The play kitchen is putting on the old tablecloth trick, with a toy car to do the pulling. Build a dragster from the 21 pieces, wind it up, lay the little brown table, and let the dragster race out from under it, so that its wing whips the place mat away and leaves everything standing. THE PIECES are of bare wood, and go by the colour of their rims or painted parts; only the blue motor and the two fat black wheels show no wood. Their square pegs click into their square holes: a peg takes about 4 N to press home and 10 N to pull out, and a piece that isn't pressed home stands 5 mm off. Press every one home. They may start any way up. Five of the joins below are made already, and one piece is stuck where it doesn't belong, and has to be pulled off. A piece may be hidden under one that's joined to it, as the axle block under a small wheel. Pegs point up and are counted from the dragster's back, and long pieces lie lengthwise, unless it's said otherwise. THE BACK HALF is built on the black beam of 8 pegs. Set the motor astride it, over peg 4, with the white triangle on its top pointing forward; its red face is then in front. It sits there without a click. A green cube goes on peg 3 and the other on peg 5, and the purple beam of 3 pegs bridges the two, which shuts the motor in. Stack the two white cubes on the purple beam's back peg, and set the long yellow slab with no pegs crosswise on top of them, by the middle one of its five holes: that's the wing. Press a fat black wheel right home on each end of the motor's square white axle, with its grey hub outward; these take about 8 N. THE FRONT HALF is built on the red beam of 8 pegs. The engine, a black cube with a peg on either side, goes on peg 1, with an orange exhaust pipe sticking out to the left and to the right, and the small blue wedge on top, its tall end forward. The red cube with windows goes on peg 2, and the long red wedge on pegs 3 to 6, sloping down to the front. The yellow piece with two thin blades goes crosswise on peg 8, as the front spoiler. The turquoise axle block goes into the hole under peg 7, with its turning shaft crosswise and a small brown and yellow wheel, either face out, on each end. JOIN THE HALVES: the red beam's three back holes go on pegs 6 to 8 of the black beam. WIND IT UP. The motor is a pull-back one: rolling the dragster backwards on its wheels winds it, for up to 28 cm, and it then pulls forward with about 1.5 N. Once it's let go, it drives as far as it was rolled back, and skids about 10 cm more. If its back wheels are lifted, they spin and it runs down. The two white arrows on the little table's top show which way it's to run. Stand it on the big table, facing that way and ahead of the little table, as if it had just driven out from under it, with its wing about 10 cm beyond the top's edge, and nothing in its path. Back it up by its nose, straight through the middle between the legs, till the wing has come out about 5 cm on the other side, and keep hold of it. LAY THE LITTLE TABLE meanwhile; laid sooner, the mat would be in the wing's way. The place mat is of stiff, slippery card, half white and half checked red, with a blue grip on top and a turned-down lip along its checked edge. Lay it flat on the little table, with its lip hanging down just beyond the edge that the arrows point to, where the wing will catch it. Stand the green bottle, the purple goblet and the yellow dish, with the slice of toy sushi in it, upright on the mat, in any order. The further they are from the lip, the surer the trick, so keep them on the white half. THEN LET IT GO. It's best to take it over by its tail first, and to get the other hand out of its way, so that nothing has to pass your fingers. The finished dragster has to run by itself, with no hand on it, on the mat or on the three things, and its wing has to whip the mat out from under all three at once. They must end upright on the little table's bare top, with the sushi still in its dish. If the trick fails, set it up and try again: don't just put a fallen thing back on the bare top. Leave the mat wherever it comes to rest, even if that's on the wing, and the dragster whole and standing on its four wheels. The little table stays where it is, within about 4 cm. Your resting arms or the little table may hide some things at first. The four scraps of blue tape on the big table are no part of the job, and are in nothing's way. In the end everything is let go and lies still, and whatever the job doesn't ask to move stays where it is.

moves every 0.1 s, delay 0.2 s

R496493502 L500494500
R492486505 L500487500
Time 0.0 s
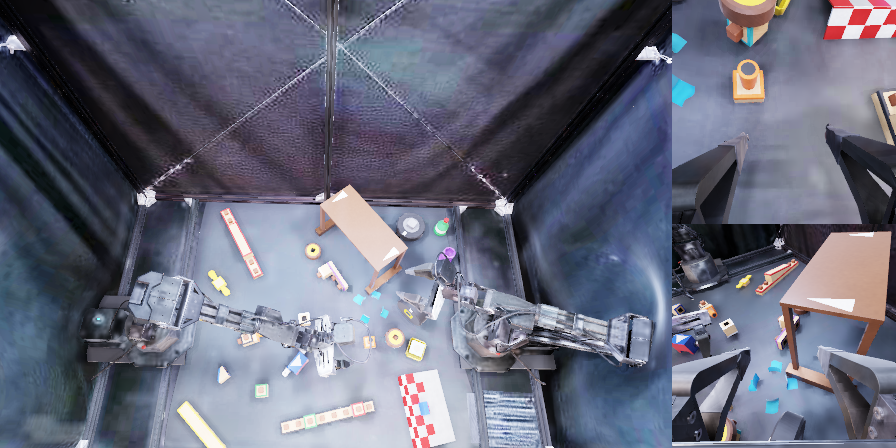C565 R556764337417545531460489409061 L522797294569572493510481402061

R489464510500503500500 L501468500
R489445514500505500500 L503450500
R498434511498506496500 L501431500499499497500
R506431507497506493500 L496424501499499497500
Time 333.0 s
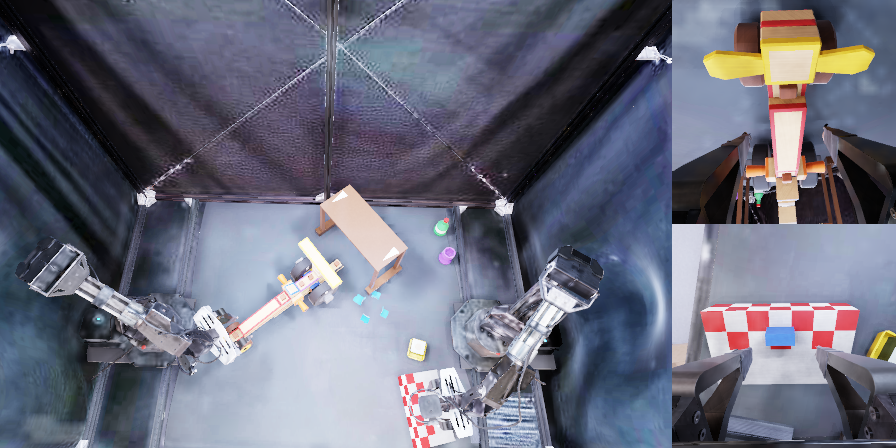C565 R573790264469595493521500402058 L446788311539586532435502576057

L499503502
L498503502
L499503501
L499502501
hold
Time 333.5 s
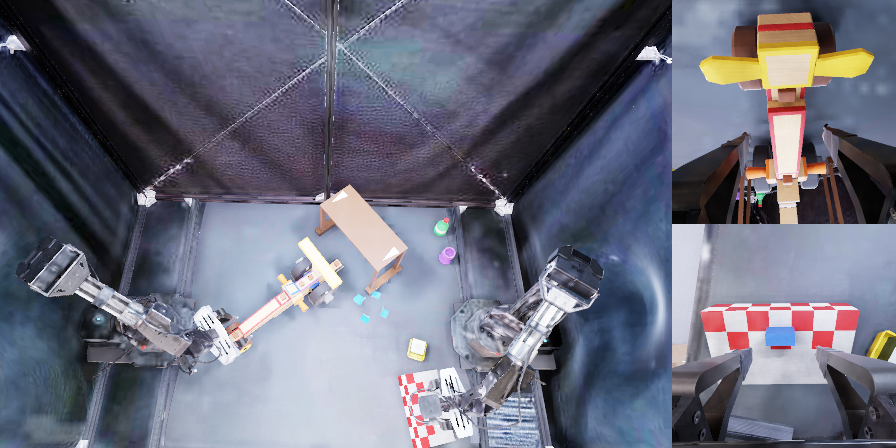C565 R573790264469595493521500402058 L446789311539586532435501576057

hold
hold
R498504499 L498502499
R497508499 L497505498
R494516498 L499511499500501499500
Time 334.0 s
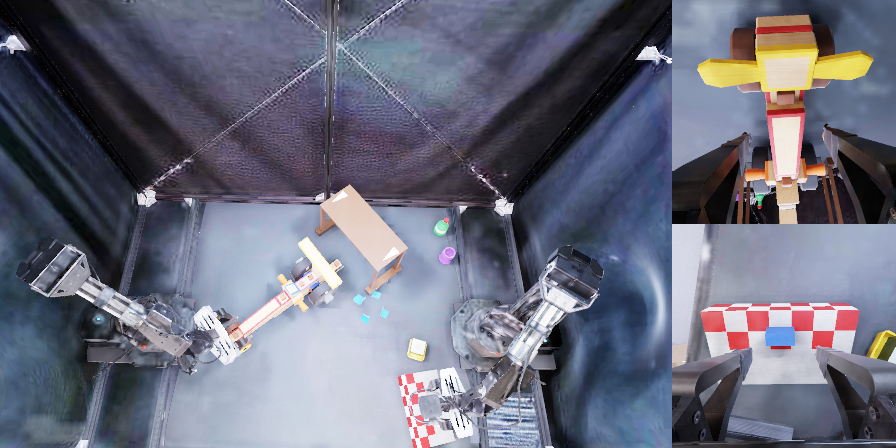C565 R573790264469595493521500402058 L445789311539586532435501576057

R492522499500499499500 L501516500
R493521501 L504518503
R494517502 L506518504
R497511502 L505512505
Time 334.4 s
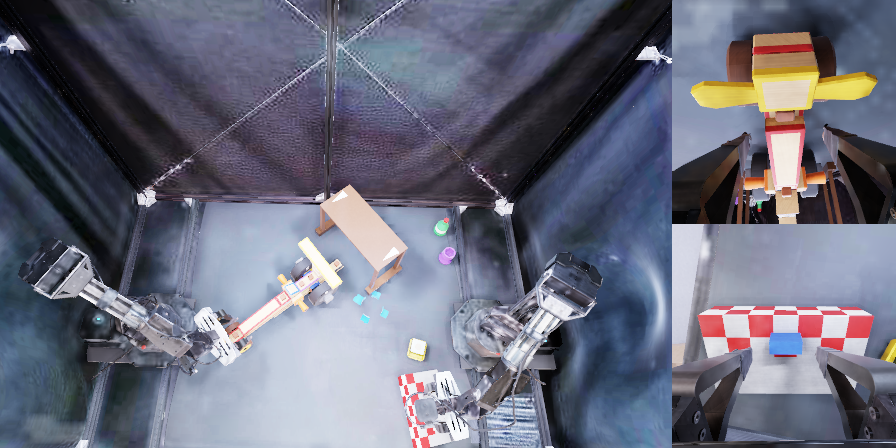C565 R571795262470595492522499403058 L445793311539586532435501576057

R498506503 L503507504
R499503503 L501502502
R499502504
R499502504
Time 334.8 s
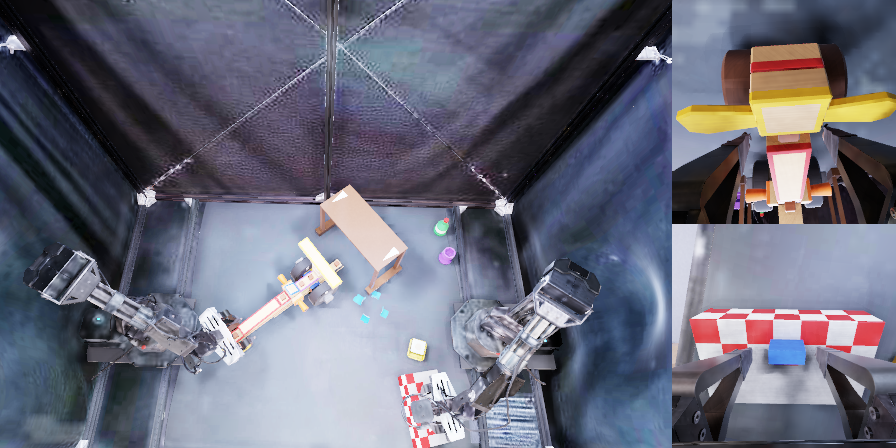C565 R570798261470595492523499403058 L447797312540586532436501577057

R500502504
R500501502500500500460 L500500501500500500461
R500501501500500500460 L501500500500500500461
R499500501500500500474 L500500500500500500474
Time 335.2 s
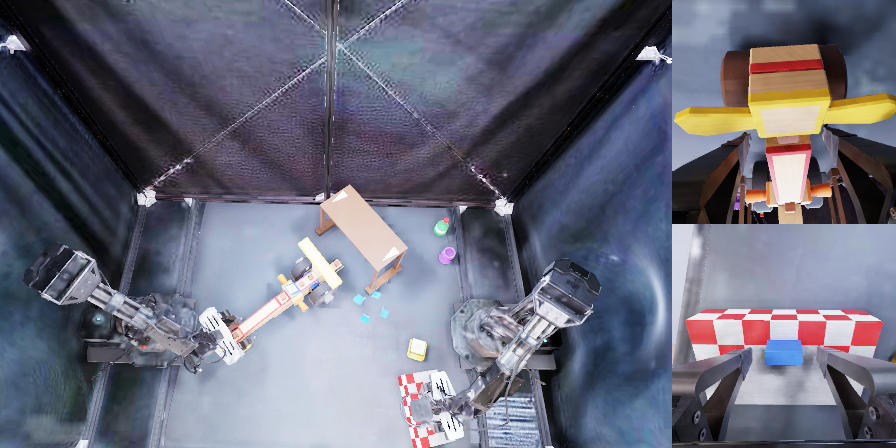C565 R570799262470595493523500403051 L446797312540586532436501577051

R500500501500500500488 L500500500500500500488
R500500501500500500488 L500500500500500500488
R501500500500500500488 L500500500500500500488
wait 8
R500497500
R500494500
R498485500 L502500502
R496478498 L505500503
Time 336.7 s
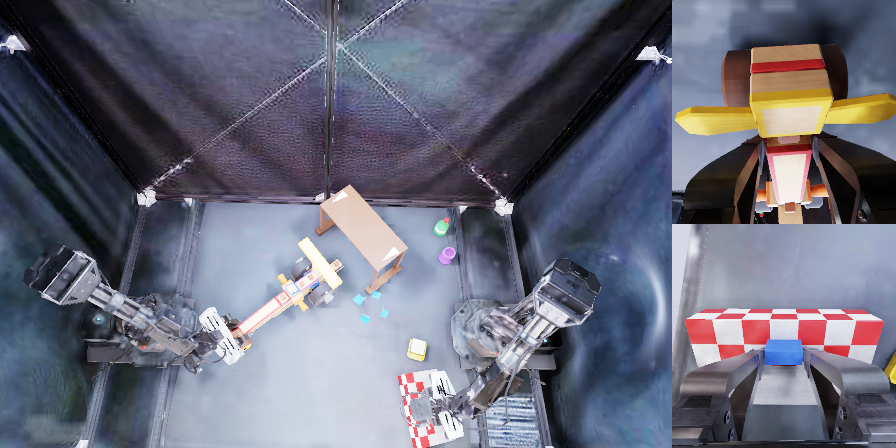C565 R570799263470595493522500403031 L447797312540586532436501577031

R482471498502500500490 L512500508500499500490
R470468500504500500490 L519499512
R456468507506500500490 L524500515500498500490
R449471512507500498490 L527499516
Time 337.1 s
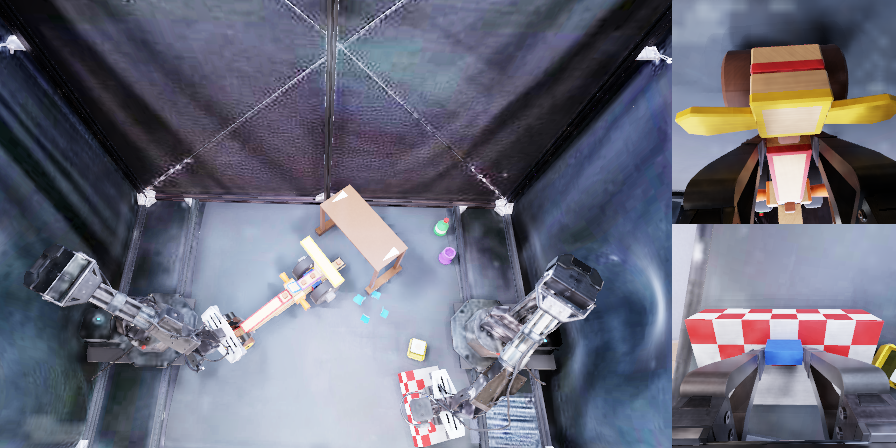C565 R568792264471596496524503403031 L449797314540586532436501577031

R445472518507500497490 L527500517
R445472522507500497490 L527500517499498500490
R447472527506500496490 L526499517
R449472531505499495490 L526499518
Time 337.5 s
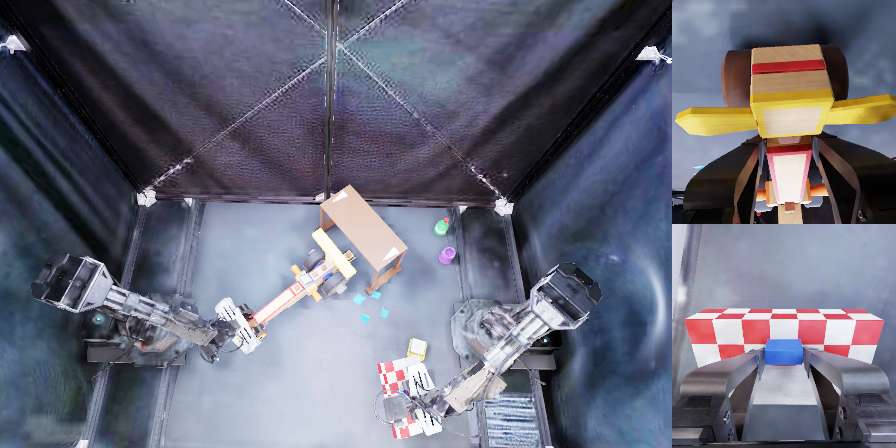C565 R552783269475597505526512404031 L457797320539586534435500576031

R451472535504499495490 L525499518
R453472538503499495490 L525499519
R457472541502498495490 L525499519
R460473544501497495490 L525499519
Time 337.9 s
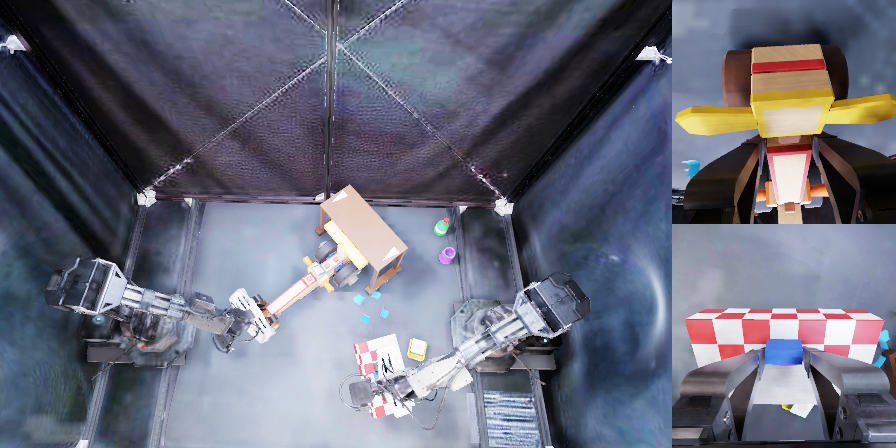C565 R535775280482598513530518406031 L466797326539586534435500576031

R463473547500497495490 L525499519
R466473550500497495490 L525500519
R470473552499496496490 L525500519
R474474554499496496490 L525499520
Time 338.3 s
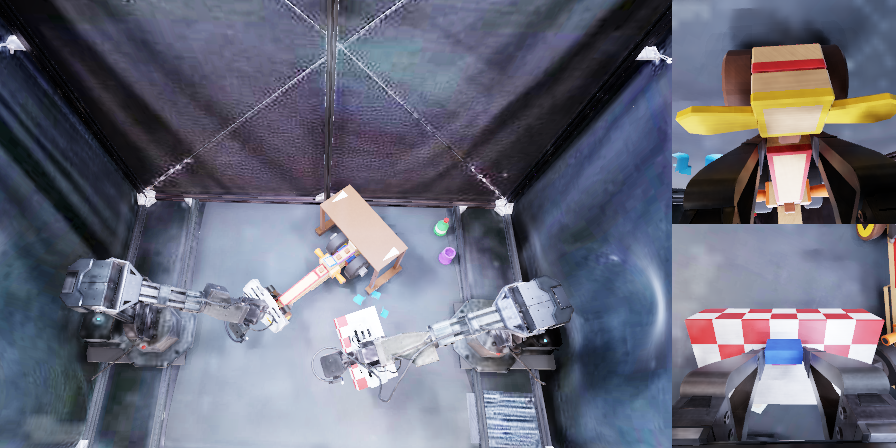C565 R523768296491598515537517409031 L474797333538586534435500576031

R478475555498496496490 L524500520
R482475556497495497490 L524499519
R486474558496495498490 L525499519
R489474560496495498490 L524500520
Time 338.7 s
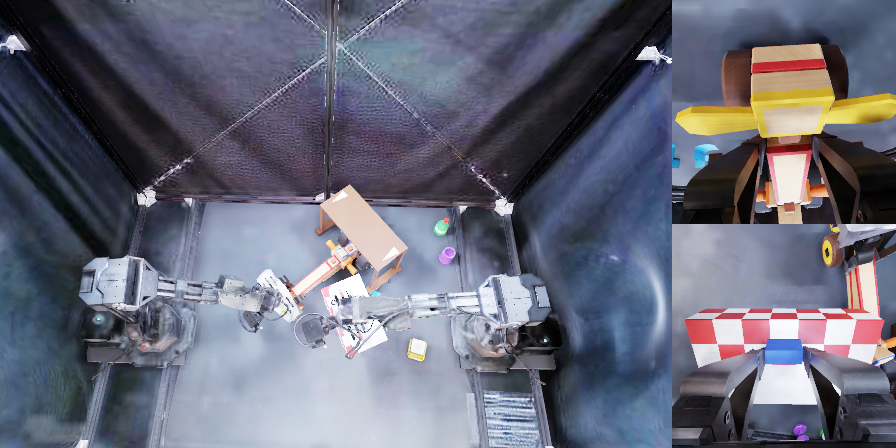C565 R514761317499599514546512412031 L484797341539586534435500576031

R495475560496494498490 L524499519
R498476559496494499490 L524499519
R503476559496494500490 L522499518
R506476559496493501490 L520500517
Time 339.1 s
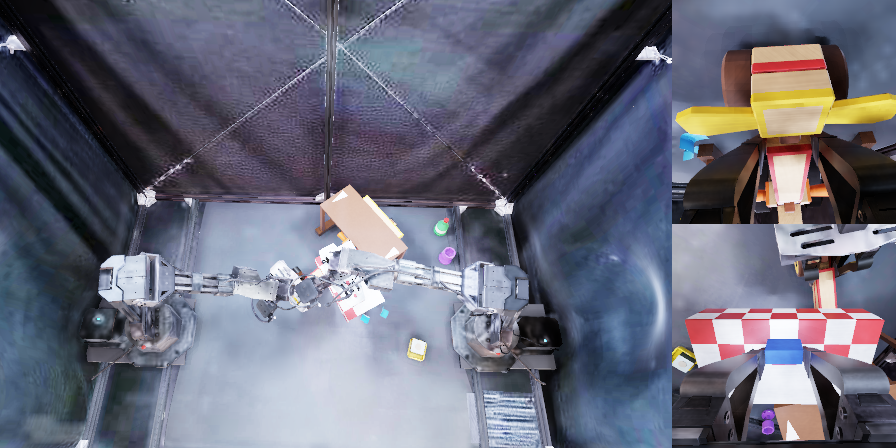C565 R512756336504599510552506415031 L491797347539586534435500576031

R510477558495492501490 L513499511
R514477557495493502490 L508500507
R515484548496494502490 L503499504
R514490540497495503490 L501499502
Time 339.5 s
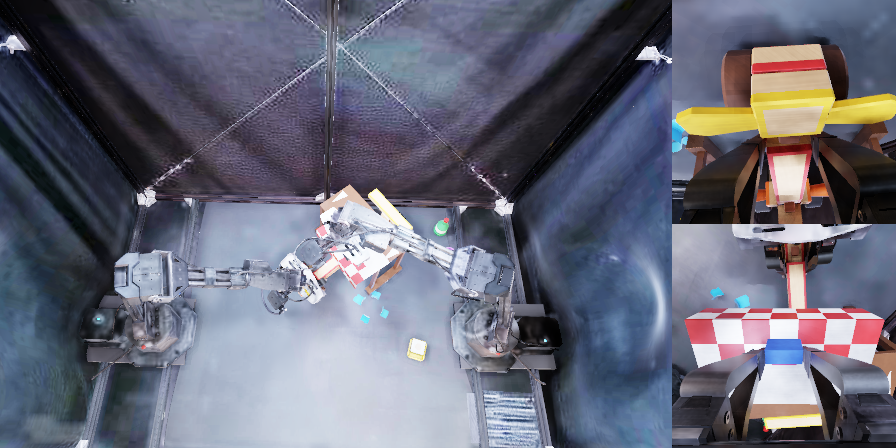C565 R515751356506600504561500421031 L497797351539586534435500576031

R508501523498496503490
R502510510499497503490
R499513501500498503490
R499510498
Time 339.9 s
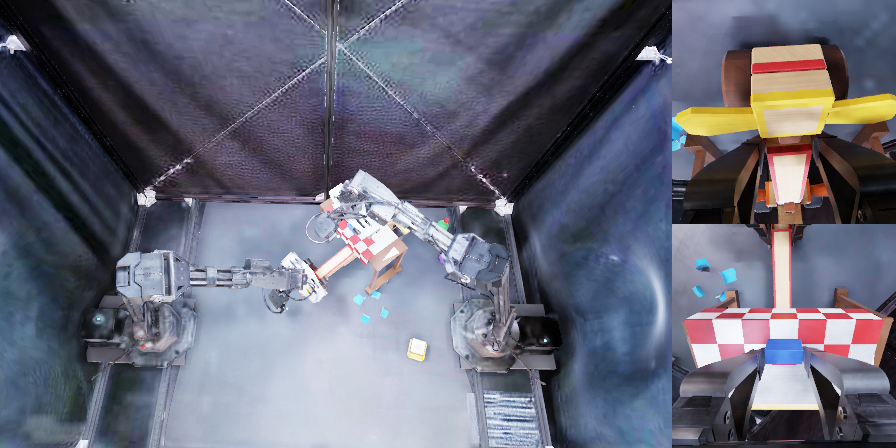C565 R520752370507600501565496424031 L498797352539586534435500576031

R499501497500499503490
R499492497501499504490
R499488497501499504490
R498487497501499504490
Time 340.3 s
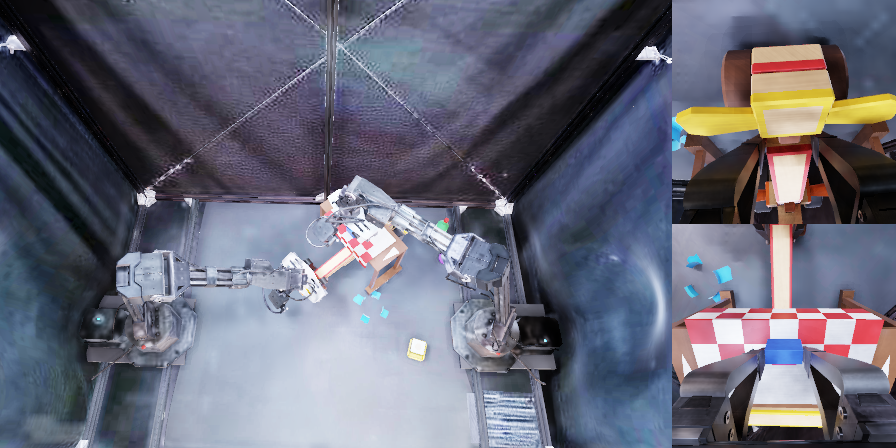C565 R520759370508600500565495424031 L498797352539586534435500576031

R499486498501500504490
R499486498501500504490
R499489498
R499493499
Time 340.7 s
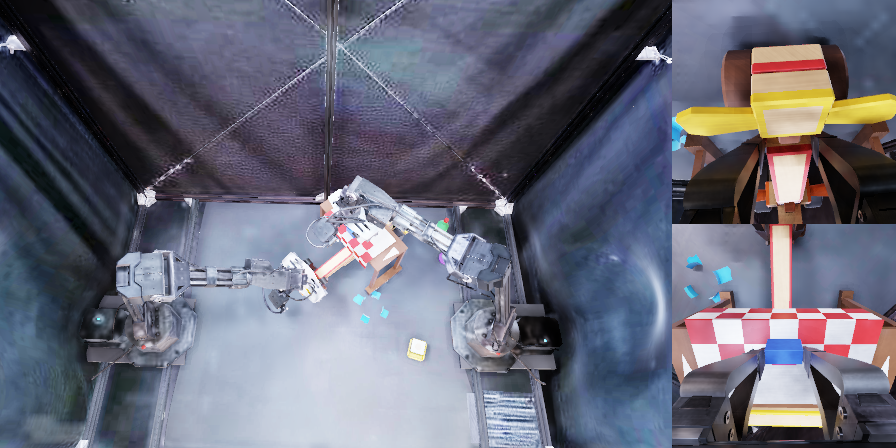C565 R520757370506600501565497424031 L498797352539586534435500576031

R499496500
R499497500
hold
hold
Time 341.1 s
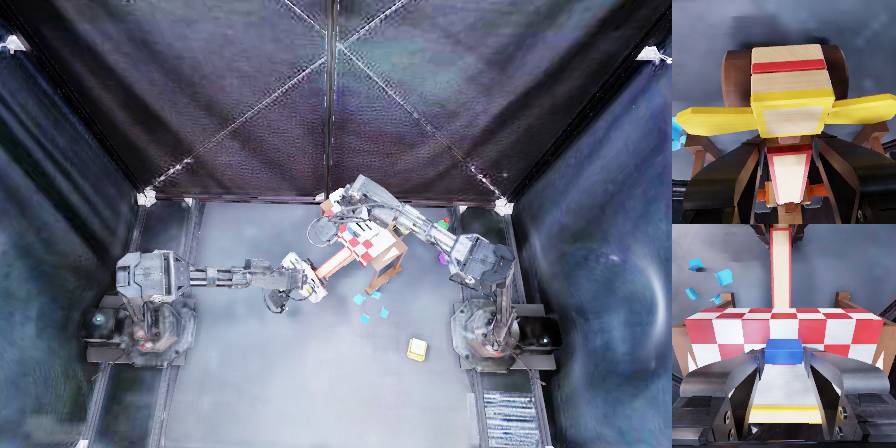C565 R520756369504600501565498424031 L498797352539586534435500576031

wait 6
R501502501
R502504501
R504507503499500500490
R506512504
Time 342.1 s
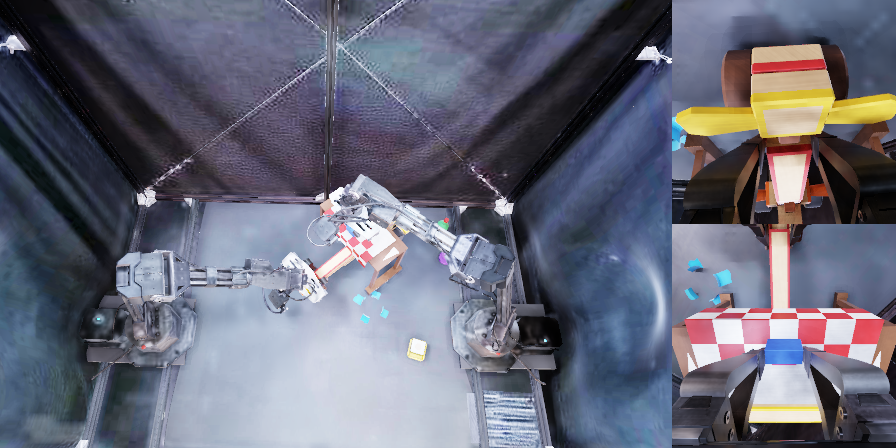C565 R519755370504600501565499424031 L498797352539586533435500576031

R508513506
R509512507
R507509505
R505506503
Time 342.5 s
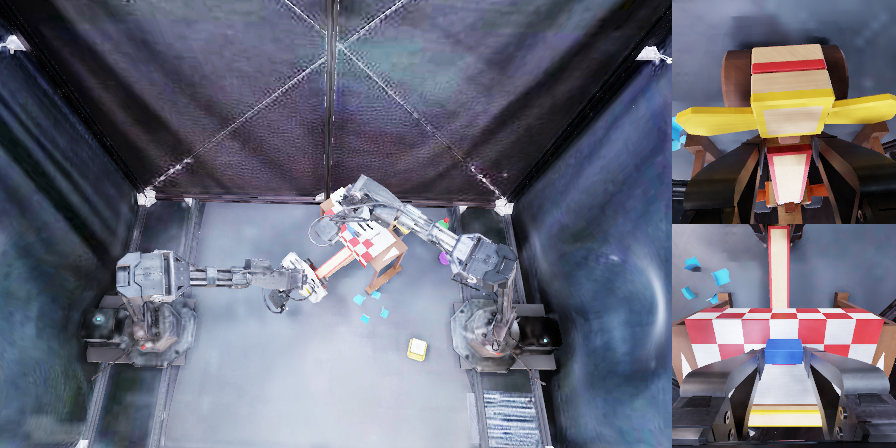C565 R521758371503600501565499424031 L498797352539586533435500576031

R504505501
R504505500
R503504500
R503504501
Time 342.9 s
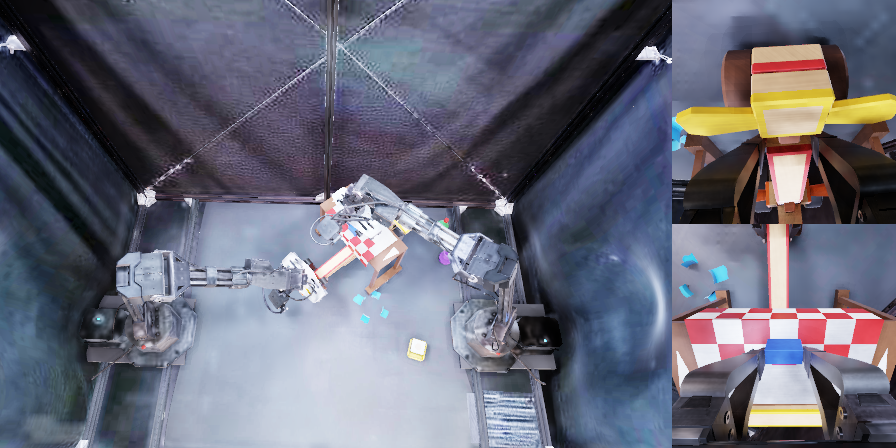C565 R521758371503600501565499424031 L498797352539586533435500576031

R503504501
R502503501
R502502501
R501502501
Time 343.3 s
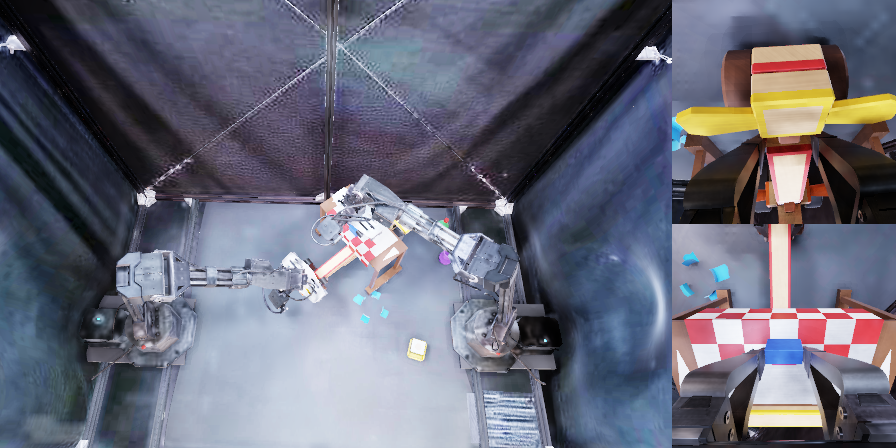C565 R522759371503600500566498425032 L498797352539586533435500576031

R501501501
R501501501
R501501501
R501501501
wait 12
R500501501500500499527
R500501501500500499527
R499501501500500500520
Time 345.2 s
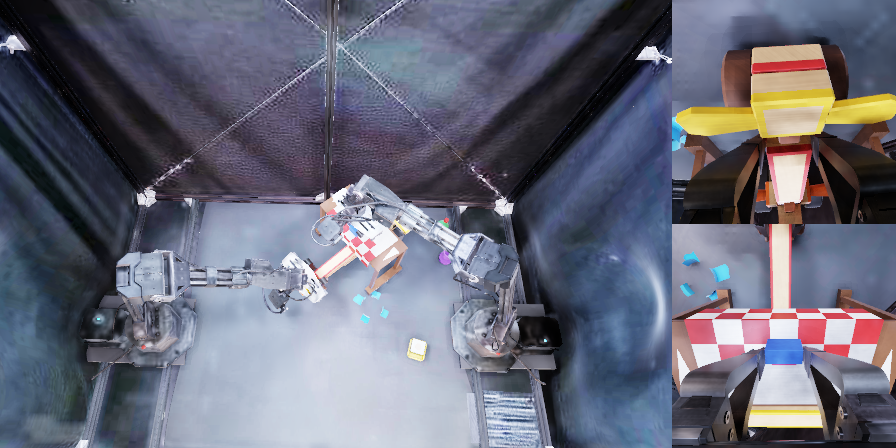C565 R522759371504600500566498425035 L498797352539586533435500576031

R497498497
R496498496
R497498497
R497498497
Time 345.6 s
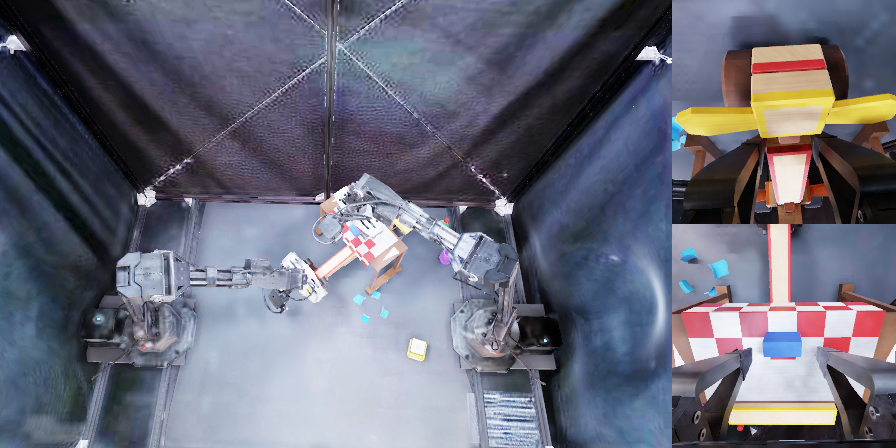C565 R523759372505600500565497424058 L498797352539586533435500576031

R497498497
R498499498
R498499499
hold
R499497500
R499495500
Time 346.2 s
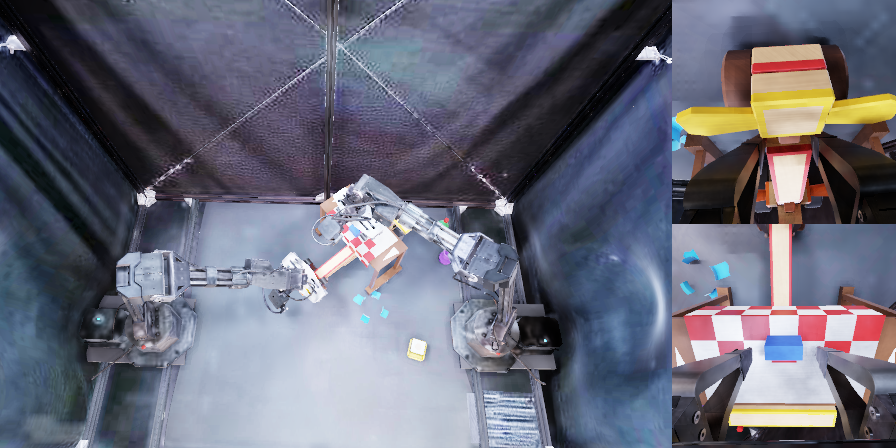C565 R522759372504600500565497424058 L498797352539586533435500576031

R501486499
R503479498
R513474489
R521471481500499500500
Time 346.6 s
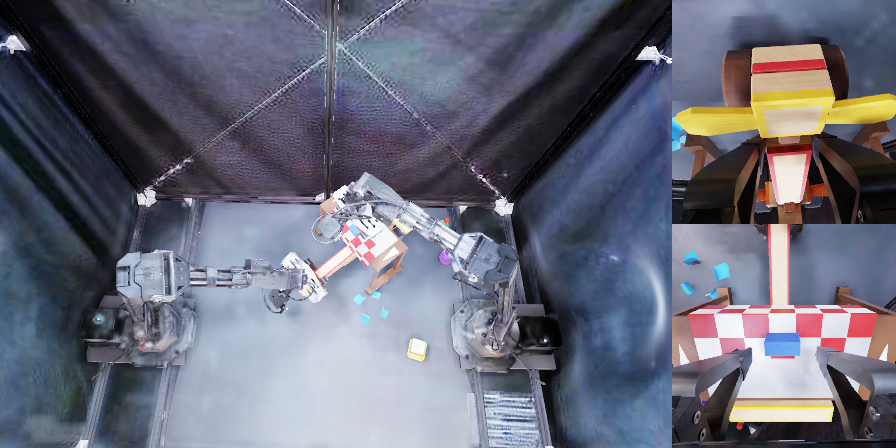C565 R522756372504600501565498424058 L498797352539586533435500576031

R525479462501497499500
R526492447501495497500
R521509434502492496500
R517520429502491495500
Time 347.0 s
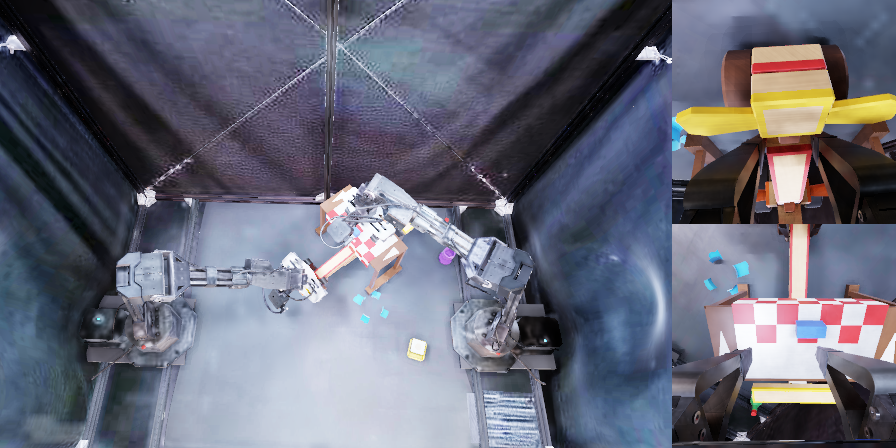C565 R528749364505600501567497426058 L498797352539586533434500576031

R519528429503490494500
R524532432504489494500
R530536436505488494500
R534538440505488494500
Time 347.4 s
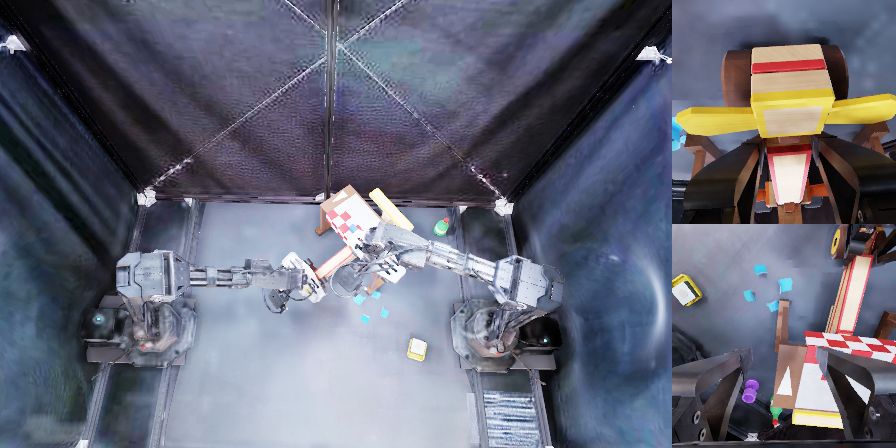C565 R534755339509599504575496434058 L498797352539586533434500576031

R538542445506487494500
R541545448506486495500
R545549454507485496500
R547551459507484496500
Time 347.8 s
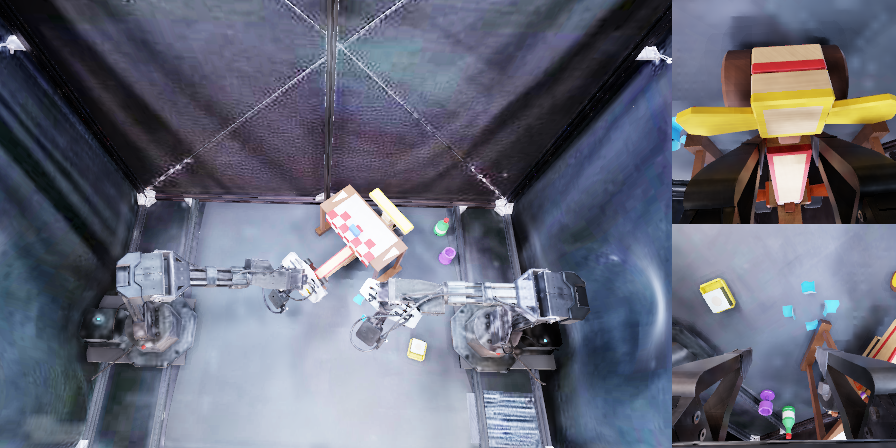C565 R546769314513598513585496448058 L498797352539586533434500576031

R546554466507483496500
R545557470507483496500
R535549481506487497500
R526541489505489498500
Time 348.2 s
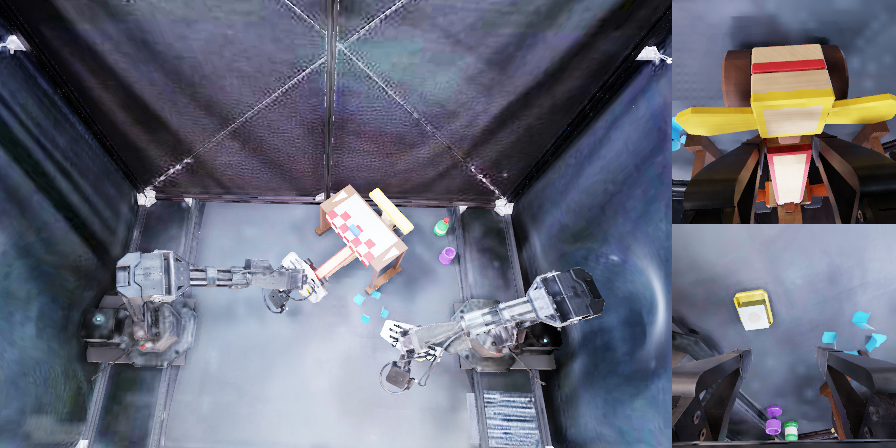C565 R559784301512597522593497463058 L498797352539586533434500576031

R516528498503495498500
R510518503503498497500
R507510505502499497500
R506507505502500497500
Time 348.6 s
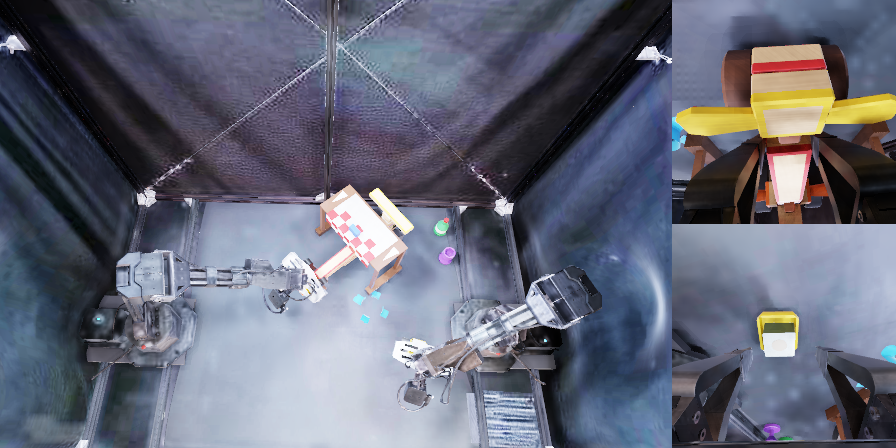C565 R566795295509596526596498474058 L498797352539586533434500576031

R506507505502500497500
R507507505502500497500
R506506504502500497500
R504504504
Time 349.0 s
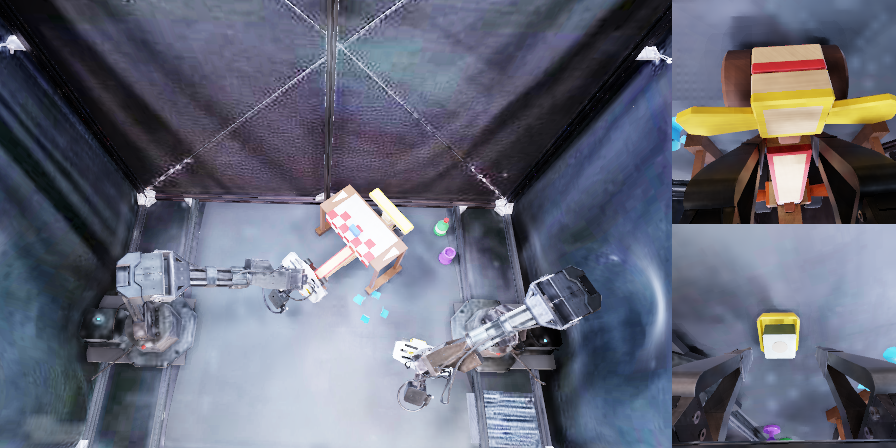C565 R566796295509596526596498474058 L498797352539586533434500576031

R503503503
R502502502
hold
hold
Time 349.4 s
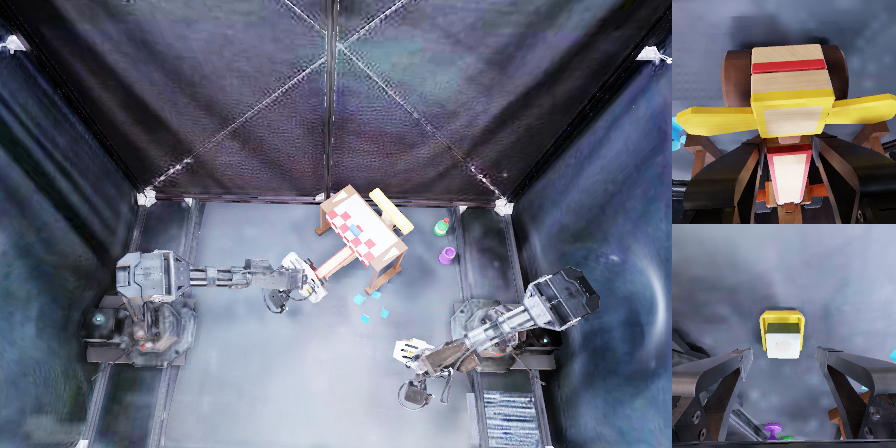C565 R567797296511595528597497474058 L498797352539586533434500576031

hold
R500503501
R500506502
R501514504
R501520506
R501521506
R502519505
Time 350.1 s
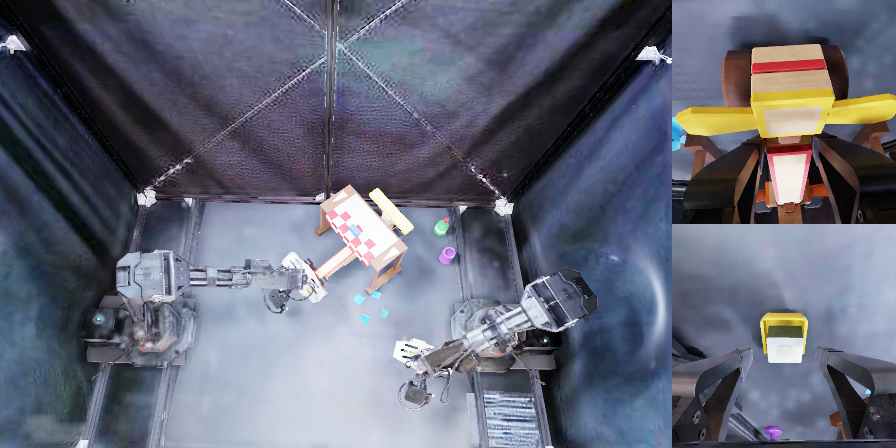C565 R568800297511595528597496475058 L498797352539586533434500576031

R501512504
R500506503
R500502502
hold
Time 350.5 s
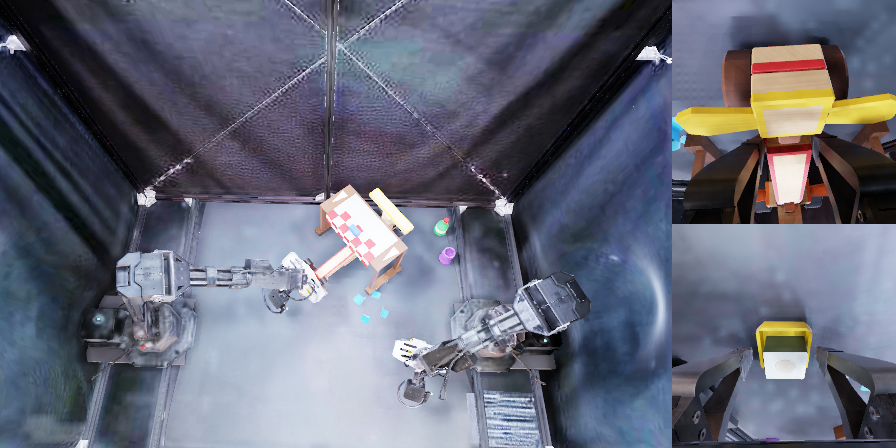C565 R568806298511595528597496475058 L498797352539586533434500576031

hold
hold
R500500501500501500476
R500500500500501500476
R500500500501500500487
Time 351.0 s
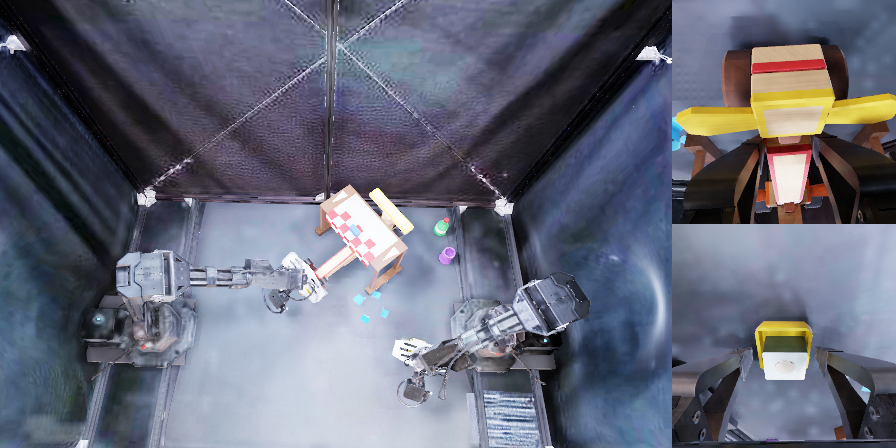C565 R569806298511595528597496474053 L498797352539586533434500576031

R500500500500500500488
R500500499500500500488
R500500499500500500488
hold
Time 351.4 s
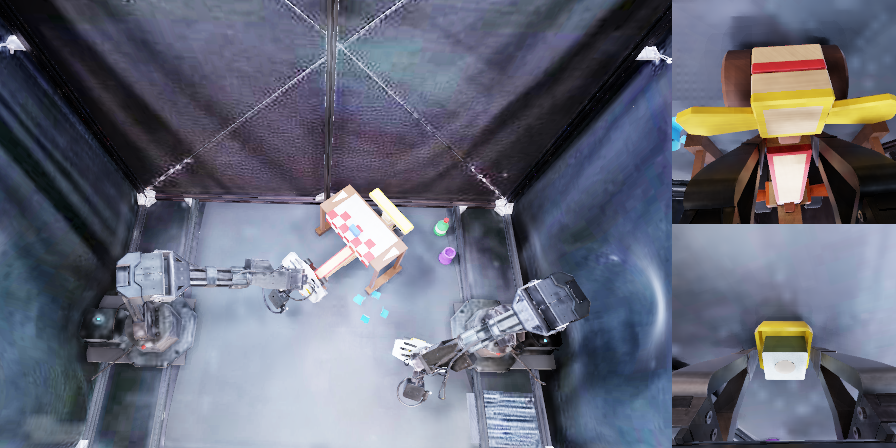C565 R568806299511595528596496473047 L498797352539586533434500576031

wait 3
R500495500
R500491500
R496477502500504501490
R492464503499509503490
R486449513499524504490
R483440522500538504490
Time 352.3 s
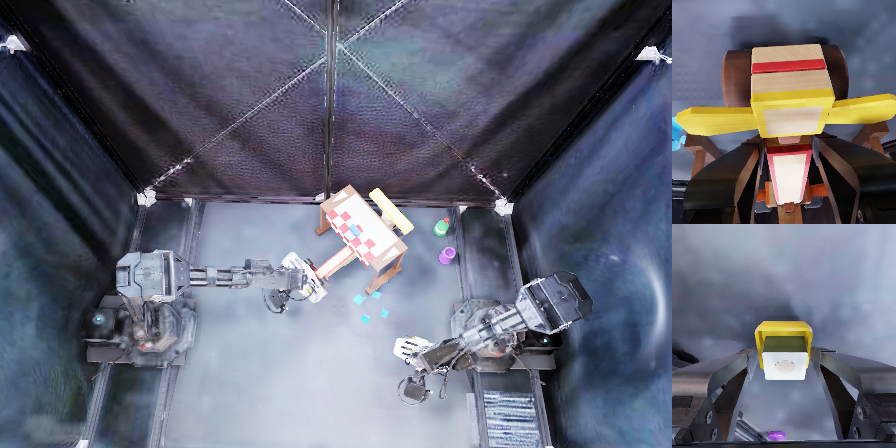C565 R569802299513595529596496471047 L498797352539586533434500576031

R479433531500549504490
R478430535499553504490
R475433541498556503490
R472436545498557503490
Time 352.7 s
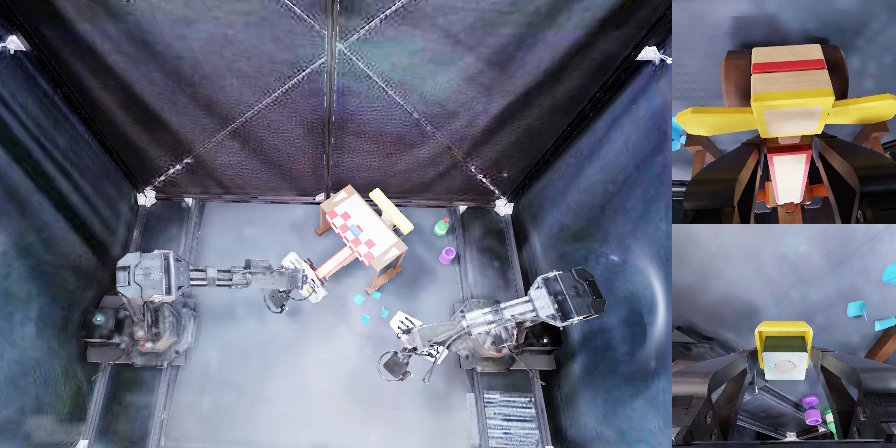C565 R563780310524595520566499425047 L498797352539586533434500576031

R469444551498555502490
R467451556498554502490
R467461563498551502490
R469469568499549501490
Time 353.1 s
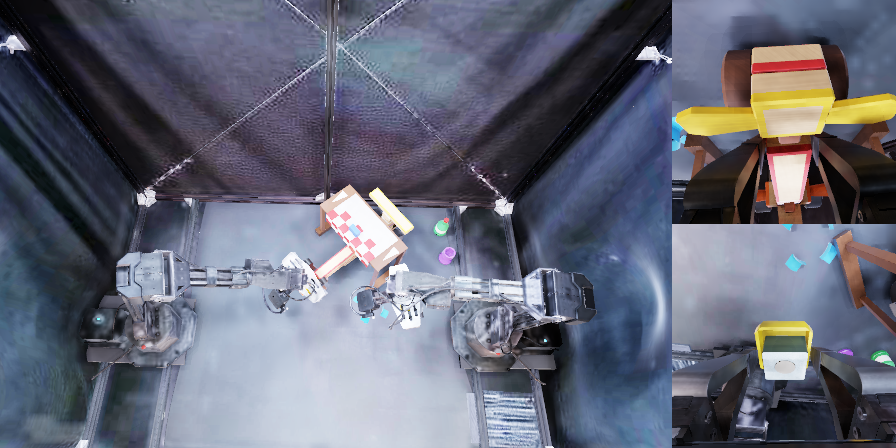C565 R555763325529596502510499401047 L498797352539586533434500576031

R474477573499545501490
R478481576499543501490
R486489569499536502490
R492495561499530502490
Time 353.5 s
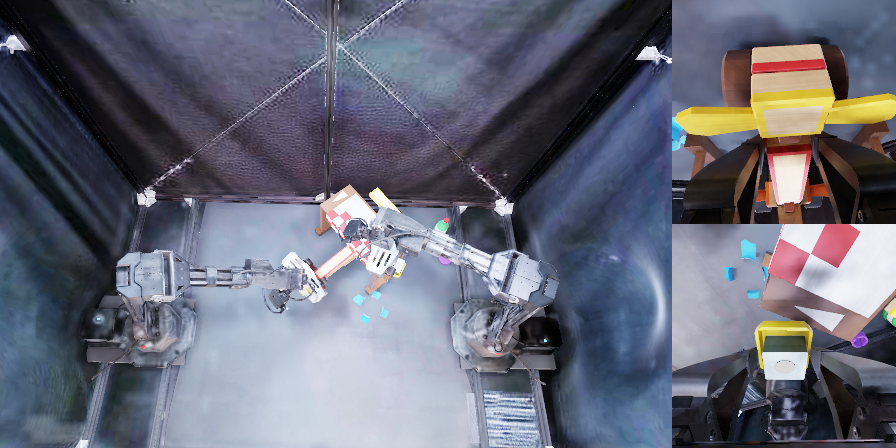C565 R545755350527595484452499413047 L498797352539586533434500576031

R496503539500518502490
R498508521501510502490
R497507508502503503490
R497506502502501503490
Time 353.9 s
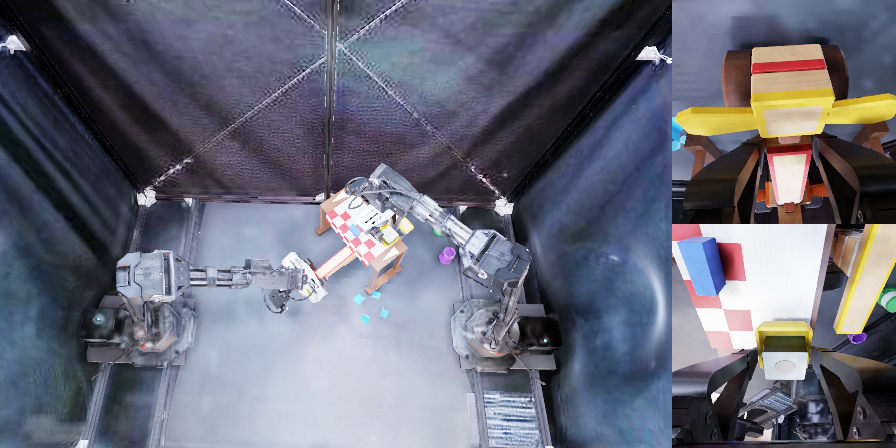C565 R544757369521594474425499434047 L498797352539586533434500576031

R499502500
hold
R499498500
R499498500
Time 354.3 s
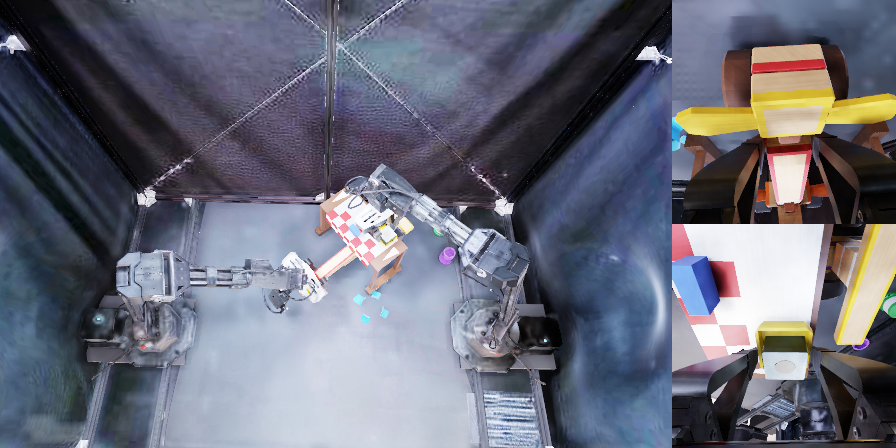C565 R543759370519595475424498435047 L498797352539586533434500576031

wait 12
R499498500500500501515
R499498500500500501515
R499498500501500501511
R500496500
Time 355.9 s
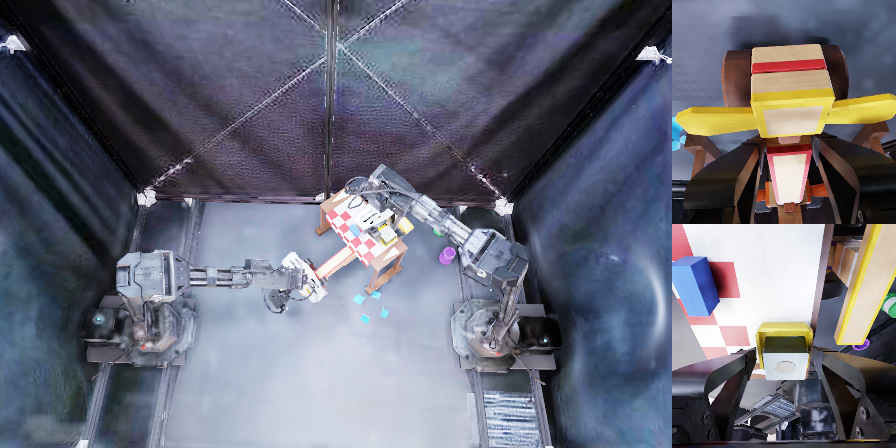C565 R543759370520595475424498435059 L498797352539586533434500576031

R500496499
R500495499
R500495499
R501496500
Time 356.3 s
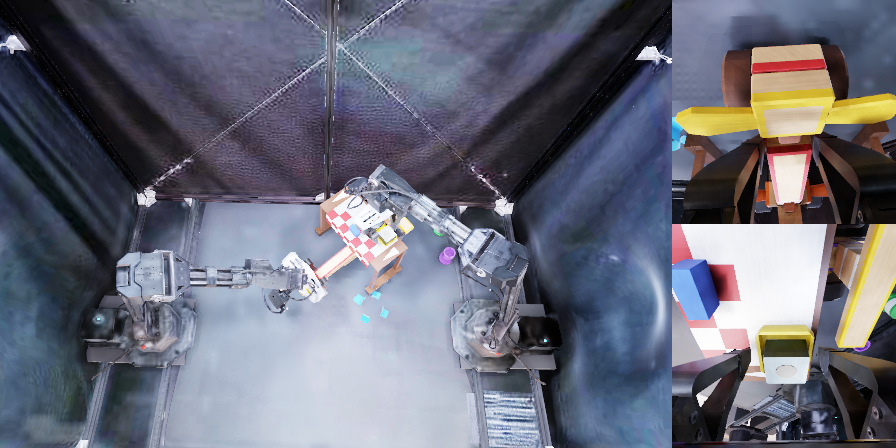C565 R543760370519595475424498435060 L498797352539586533434500576031

R500497500
R500494501
R499491502
R499482502
R499476502
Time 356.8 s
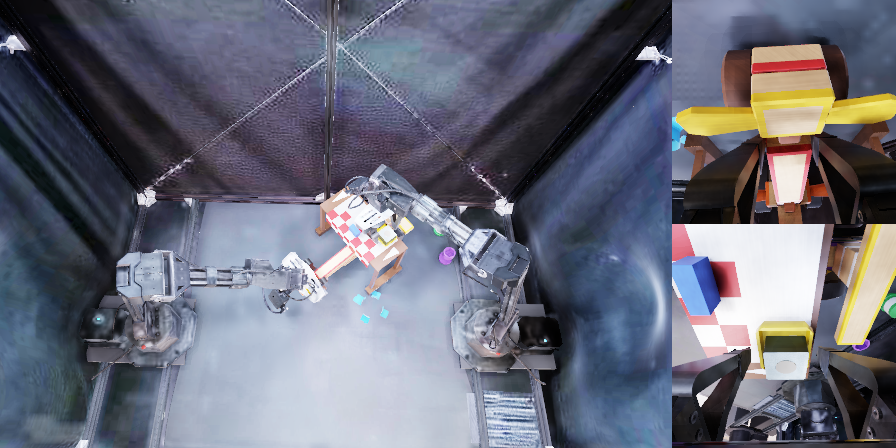C565 R543758370519595475424498435060 L498797352539586533434500576031

R512475494
R525478487500501500500
R540490489502505501500
R550503496503509502500
